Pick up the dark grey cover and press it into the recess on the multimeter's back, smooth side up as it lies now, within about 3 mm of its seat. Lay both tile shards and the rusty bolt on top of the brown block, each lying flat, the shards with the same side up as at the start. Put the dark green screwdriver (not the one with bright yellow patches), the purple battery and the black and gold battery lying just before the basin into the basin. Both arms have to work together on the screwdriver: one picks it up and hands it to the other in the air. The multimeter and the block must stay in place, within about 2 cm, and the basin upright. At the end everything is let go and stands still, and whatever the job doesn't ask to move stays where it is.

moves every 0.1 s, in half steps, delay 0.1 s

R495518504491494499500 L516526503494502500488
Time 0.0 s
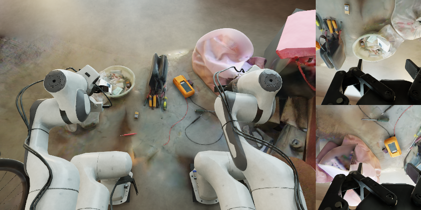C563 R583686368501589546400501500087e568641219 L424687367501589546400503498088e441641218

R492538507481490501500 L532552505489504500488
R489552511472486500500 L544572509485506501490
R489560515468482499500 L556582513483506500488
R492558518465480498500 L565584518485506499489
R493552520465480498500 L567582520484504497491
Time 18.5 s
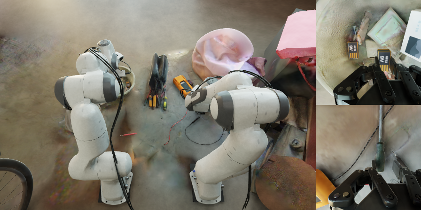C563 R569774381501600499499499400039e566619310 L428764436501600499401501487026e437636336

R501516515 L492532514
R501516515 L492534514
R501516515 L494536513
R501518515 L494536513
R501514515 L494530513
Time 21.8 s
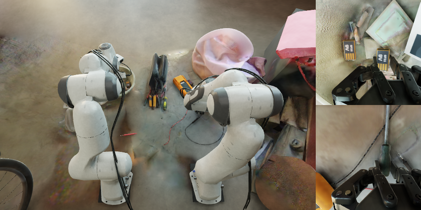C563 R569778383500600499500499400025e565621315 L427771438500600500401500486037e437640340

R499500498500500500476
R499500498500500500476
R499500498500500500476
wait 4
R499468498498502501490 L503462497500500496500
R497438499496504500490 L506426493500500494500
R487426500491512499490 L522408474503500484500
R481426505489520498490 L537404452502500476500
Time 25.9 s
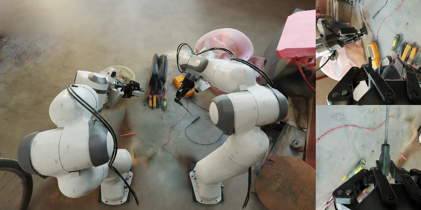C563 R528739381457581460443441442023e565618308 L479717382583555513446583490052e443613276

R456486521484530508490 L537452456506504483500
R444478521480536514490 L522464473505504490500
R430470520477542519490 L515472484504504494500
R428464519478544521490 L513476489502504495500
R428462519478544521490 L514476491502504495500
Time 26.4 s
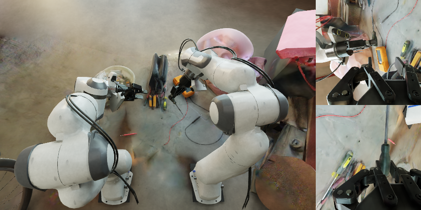C563 R517733383441572463442430458023e565618308 L483713377586549514452587491052e443614269

R428460512481546522490 L512476491502504495500
R434462508482544522490 L511480494
R444468504484540519490 L507486495
R456476504486534514490 L503492497
R474492505489526506490
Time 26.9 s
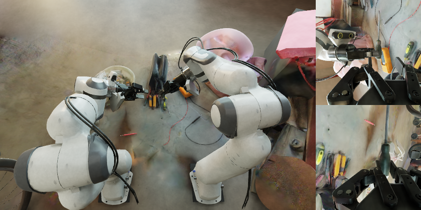C563 R503724385422556473448417478023e566617305 L484710376587547513454588493052e444614268

R479498506493524503490
R482502509493522503490
R482502509493522503490
R484504508492520501490
R486506508494518500490
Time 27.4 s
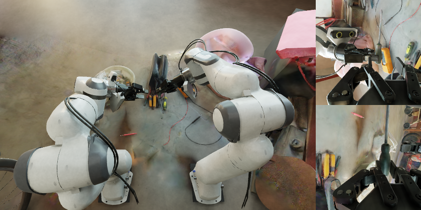C563 R498720385415549479453413486023e566616302 L484710375588547513454588494052e444614267

R486506508494518500490
R486506508494518500490
R488508507493516498490
R492512507494514496490
R496516508494510496490
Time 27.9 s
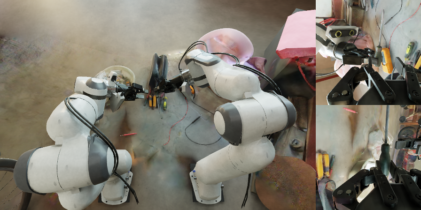C563 R496718385412545484456411489023e567616300 L484710375588547513454588494052e444614267

R498516507493510494490
R501518508493508494490
R501518508493508494490
R501518508493508494490
R500516506496506495490
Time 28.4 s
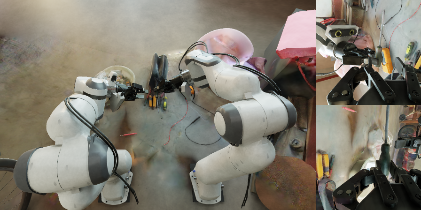C563 R495718385412545486455411491023e567616300 L484710375588547513454588493052e444614267

R500512504497504497490
R499508503
R501504504
R501502504
R501502504
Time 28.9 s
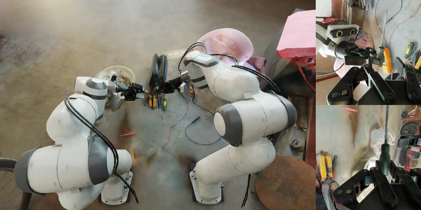C563 R495719386413547487454412494023e566616300 L484710375588547513454588493052e444614267

hold
hold
hold
hold
hold
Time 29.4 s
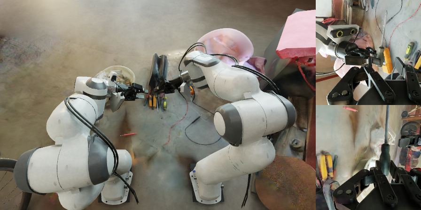C563 R495720386413547487454412494023e566616300 L484710375588547513454588493052e444614267

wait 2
L526516505
L546528508
L560538512
L555538511
L547536510
L537532512506500504500
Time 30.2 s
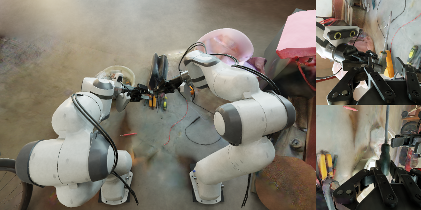C563 R495720386413547487454412494023e566616300 L491713376588546512455589491052e443614270

L530526512506500504500
L528524511506500504500
L519516512506500504500
L518514513508500504500
L518514513508500504500
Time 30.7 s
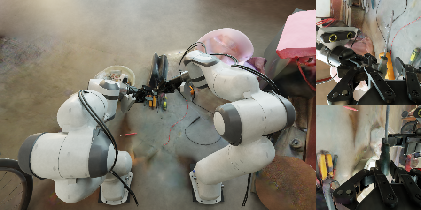C563 R495720386413547487453412494023e566616300 L497717376588546511455589491052e444614274

L519514512507500502500
L517514511505500502500
L515514511506500504500
L516514513506500504500
L513510512508500504500
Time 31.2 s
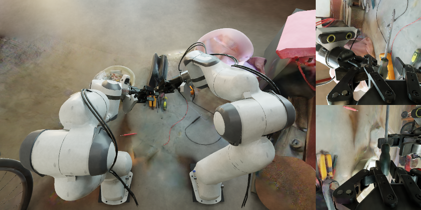C563 R495720386413547487454412493023e566616300 L499719376588546511455589491052e444614275

L511508511508500504500
L506508511506500504500
L504506509506500504500
L504506509506500504460
L504506509505500502460
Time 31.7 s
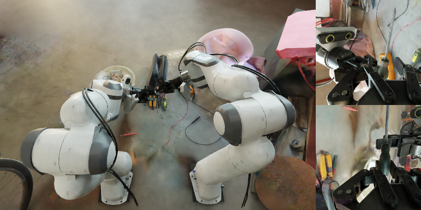C563 R495720386413547487454412493023e566616300 L500719377588546511454589491051e444613276

L505506507505500502460
L504504505503500501461
L501502504503500501471
L501498502502500499480
L500498500502500499481
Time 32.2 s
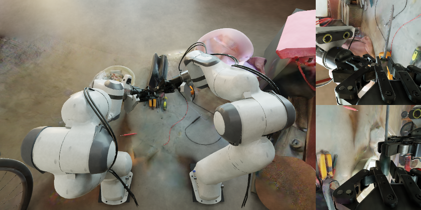C563 R495720386412547487454412493023e566616300 L500720378587547512453588493019e444613277

L500498500502500499481
L500498500500500500481
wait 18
R499500496499500498525
R499500496499500498525
R499500496499500498525
R505500502499502498517
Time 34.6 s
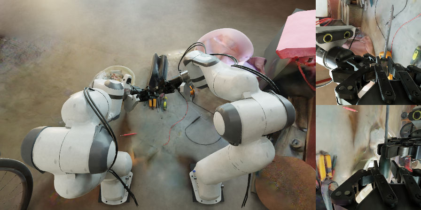C563 R494720385413546486454411493035e566616300 L500720378587547513453588494019e444613277

R512500508502502499508 L499502496
R512500510 L499504496
R512500508 L499504496
R509500507 L499504496
R506500504 L499504496
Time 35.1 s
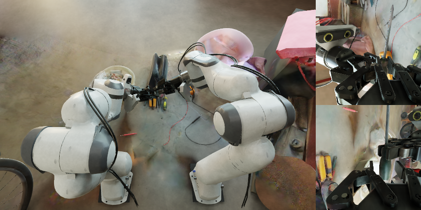C563 R495720386413546486454411494048e566616300 L500719378587547513453588493019e444613277

L499504496
L499504496
L499504496
R527488503501502497500 L499502496
R554474507502506495500
R560472505502506495500
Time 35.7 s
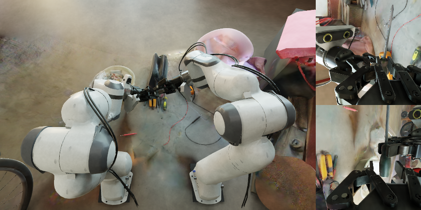C563 R496719386413547487454412494048e567616300 L500720378587547513453588493019e444613277

R573480494500516489500
R578494475498524484500
R571504467497524482500
R570510459497526482508 L480508520499500509490
R569512457496528482508 L458516541498500518490
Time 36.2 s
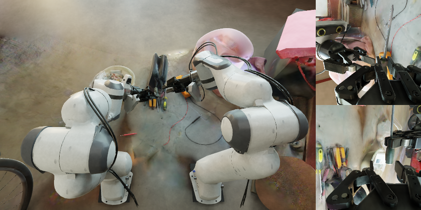C563 R510718388415553497447415497049e571614292 L500720378587547513453588493019e444613277

R573518455495530481506 L440522561497500527490
R554512463496522484500 L449516558497500520490
R556512462496522484500 L446520565495500521490
R559516463496526482500 L441526569494502524490
R567520462495528481500 L431532579493502528490
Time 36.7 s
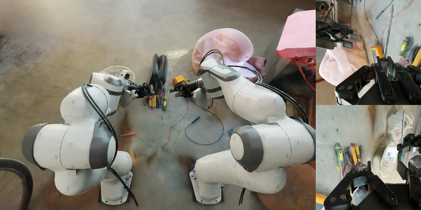C563 R521721383421561509439421506056e574613279 L492722385580558513442581492019e444613280

R551514466494522485500 L446526567494502519490
R553514465494522485508 L445526570494500519490
R558516466494526483508 L439530572494500524490
R568522464493530481506 L429534578493500528490
R550516468494522485500 L445526563495502521490
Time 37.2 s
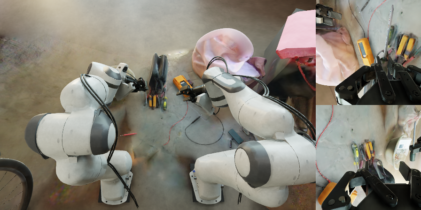C563 R532725379430568519434427517064e575614268 L482726395570570512430571490019e442614288

R551516466494522485500 L444528566493502522490
R558518467492526484500 L439532570494502524490
R568522466491530482500 L429536578493500526490
R551516470492522486500 L443530564494500519490
R553516470492524486509 L440532567493500520490
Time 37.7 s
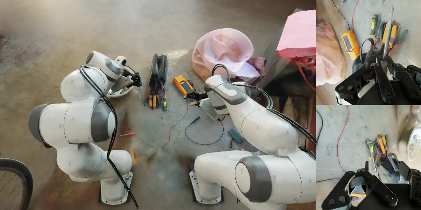C563 R543728375439575526431434529064e574616259 L472729405559580510420560489019e441615296

R558518467492526484509 L434534570492500524490
R568524466491530482506 L427536579493500528490
R553518471492522486500 L441530565495500521490
R555518471491524486500e458516456 L440534567493500522490
R560520471490526485500e451518461 L434538568494500524490
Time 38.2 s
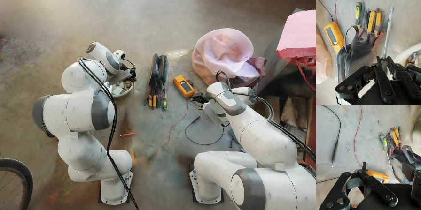C563 R553731371449581530431441542073e571619251 L463732415546588508413547488019e439617305

R569524468489530483500 L424540578493500526490
R554520473491524486500 L442536562493500520490
R555520471491524486506 L443544564493500522490
R560520471488526485506 L441552565492500524490
R572524469487530483505 L432560570492500529490
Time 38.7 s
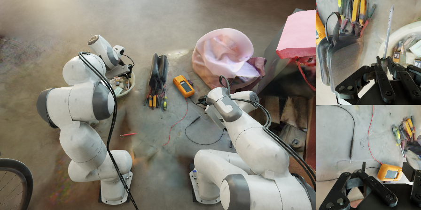C563 R564735367460586532433449554077e563620248 L453736424534594506407534486019e438621314

R555520475489524487500 L447550558493500522490
R556520473488524490500 L451564557494502524490
R555520471486526492500 L451578552495502526490
R559522469486530492500e394520529 L448592554494500530490
R541516474489524493500e409520526 L460578543493500522490
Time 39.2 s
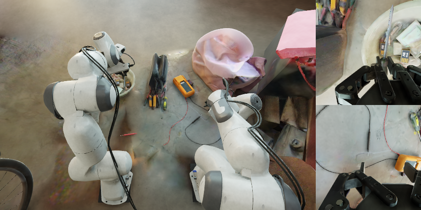C563 R576739363473591531438459567080e551622249 L445744433519598504403519486019e437626323

R547518472487524494500 L466586534494500524490
R553518471487526494500e450510527 L468594529493500526490
R558520472485530495500 L469602525494500530490
R568526466483532494500 L475600520495500521490
R578530462478534491500 L480596516497502514490
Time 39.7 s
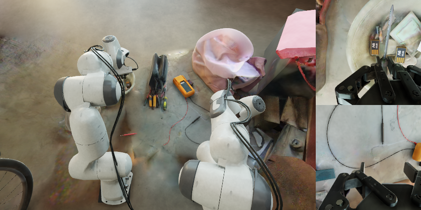C563 R587742359482594528447467578080e539624255 L441757437505600502401505485019e439633332

R571530467479532491500 L479580512496502508490
R576532469478532491500 L476564509496500508490
R579534470478534491500 L476554509498500505490
R573530477478530493500 L478544508498500505490
R576530480479532495500 L481540505
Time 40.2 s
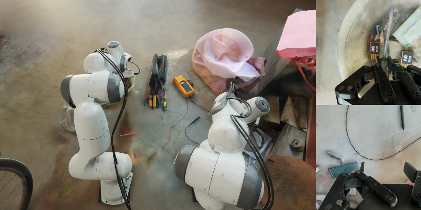C563 R601747351493598519462480590080e536623264 L441767438502600501401502485019e441638338

R573528483480532497500 L481536505498502505490
R568526487480530497500e540476594 L482534504
R547520495485522499500e534482575 L482530503
R540518500487518500500 L482528503
R534516500490516502500 L482526503
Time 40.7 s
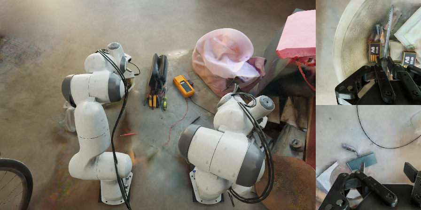C563 R613751346499600509478491597080e539620277 L441770438502600501401502485019e441639339

R534516500489516500500 L482524503
R530514500490514502500 L482524503
R527514503492512501500 L482524503
R523512504492512501500 L484522504
R521512505494510500500 L491516504
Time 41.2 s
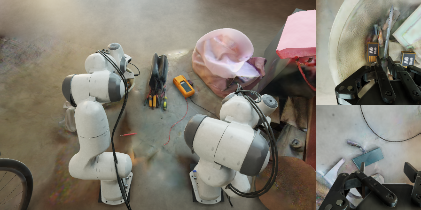C563 R618752344500600504485496599080e542618282 L440771438501600501401501485019e441639339

R518510504494510500500 L495508504
R518510504494510500500
R515508505494508502500 L500496500
R509506507496546501500 L501494497
R505506509499586503500 L500496496
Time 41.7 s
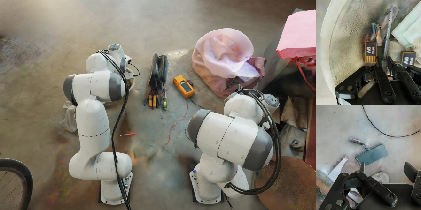C563 R622754343500600501492499600080e545617286 L439773439500600500401500486019e441641341

R502504510499616503500 L500496496
R498502511501630502500 L500496496
R495500510501636504500 L500496496
R495498508501638504500 L500496496
R494496507500598504500 L500496496
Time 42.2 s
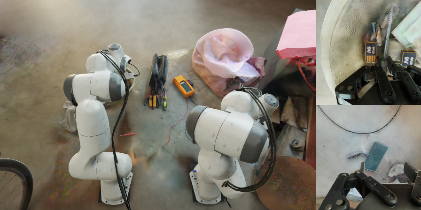C563 R623755343501600501559499581080e544618290 L439773439500600500401500486019e441641341

R494494507499558503500 L500496496
R492494507500530504500 L500496496
R490494508501516504500 L500496496
R490496508501510504500 L500498494
R490496508501508504500 L500498494
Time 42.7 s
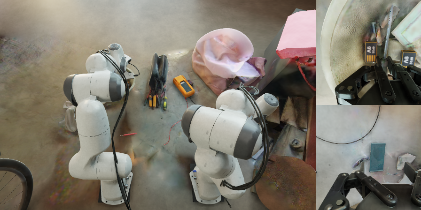C563 R623755343502600500581498558080e541620292 L439773440500600501401500486019e441641341

R492496507500504504500 L500500494
R496498506 L500500494
R500498504 L500500494
L500500494
hold
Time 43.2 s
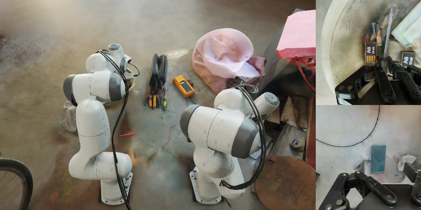C563 R622754344500600500583500556080e540620293 L439773439500600500401500486019e441641341

hold
hold
hold
hold
L501500502500500500514
L501500502500500500512
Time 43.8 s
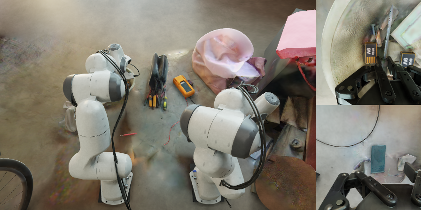C563 R622754344500600500583500556080e540620293 L439773439500600500401500486019e441641340

L501500502500500500512
L501500502500500500505
hold
hold
hold
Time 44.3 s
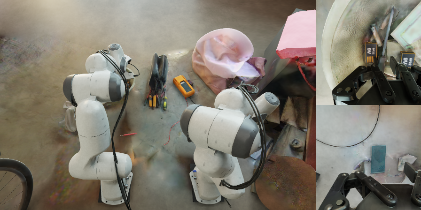C563 R622754344500600500583500556080e540620293 L439773439500600500401500486031e441640340

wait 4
L499472498
L498442494
L497430493
L488422473503500501500
L477424451504500500500
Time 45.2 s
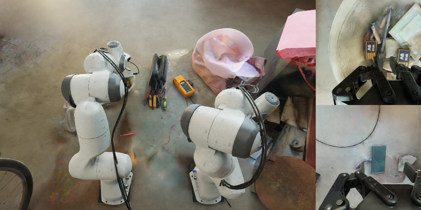C563 R622754344500600500583500556080e541620293 L439766439500600501401500486031e440638338

L471430430504500500500
L475448434
L473448429504502500500
Re491504505 L472448425506504500500
Re489506506 L468444420509504501500
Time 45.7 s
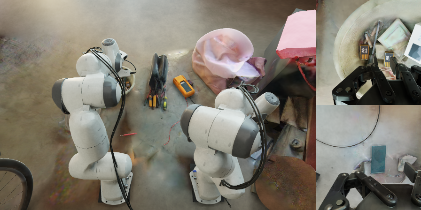C563 R622754344500600500583500556080e541620293 L435755430499600502401500484031e440629327

L471454434509504501500
L469450435511506500500
L468448433513506500500
L465444430513506501500
L469454441511506502500
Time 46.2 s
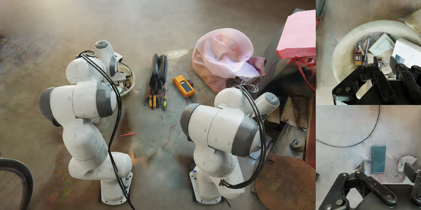C563 R622754344499600500583500556080e540620294 L430746418499600504401500483031e439621313

L469450439513506501500
L468448437513506501500
R497500497 L464442432513506501500
R497500497 L469450445513506501500
R497528497e521496516 L469448441513506501500
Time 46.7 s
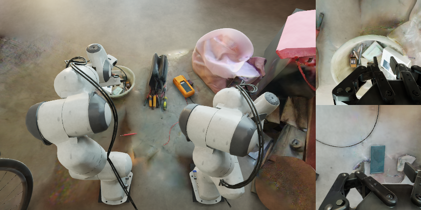C563 R622754344500600500583500556080e540620294 L425737407498600508401500483031e438616298

R499554498e557486528 L468446437511506502500
R501578497 L465442430511506502500
R502574499 L469450441510506503500
R497574503 L470446437509506501500
R496570508 L470442430509506501500
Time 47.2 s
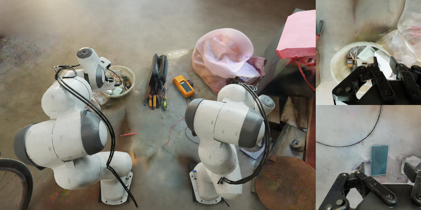C563 R623762343501600498583500556080e547619299 L420729397498599513401500483031e438614282

R497572510 L466438425510506503500
R495560510 L470446437508506504500
R492550514505502502500 L471444434508504504500
R491542516507504502500 L470442432508504504500
R491540516506502500500 L464438426510506503500
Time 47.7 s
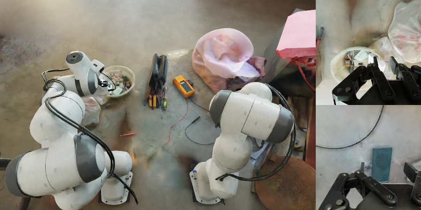C563 R624772342500600497582501557080e565617302 L415720386498599516401500483031e439615265

R489530517507502502500 L469448439510506503500
R487524522509504501500 L468444437510506503500
R488516526511504502500e530504510 L468442433510506503500
R493512526510502498500 L467440429510506503500
R498508522507500497500 L471446440508504504500
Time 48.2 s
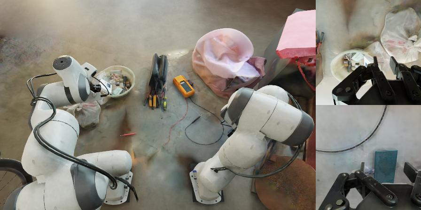C563 R622778342498600498583503556080e577617302 L410711374498598520401501483031e441620249

R507504519504498494500 L473452446508504504500
R513500517504498492500 L476458453508504504500
R515498518504498492500 L478462459508506504500
R515496518505498492500e480506520 L478466465506506504500
R515496518506498493500e478506521 L481470471506506504500
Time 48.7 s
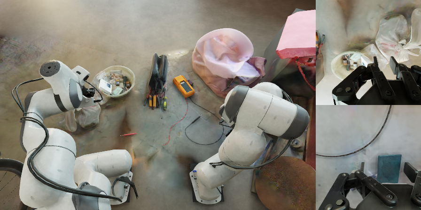C563 R620780342497600498583504555080e576618306 L407704365498597523401501483031e444626236

R515496518504496492500 L483476477504504505500
R515494518504496492500 L483478478503504503500
R513494518502496493500 L482480481503504503500
R511494517502498495500 L483480483503504503500
R510494515502498495500 L483480483504504505500
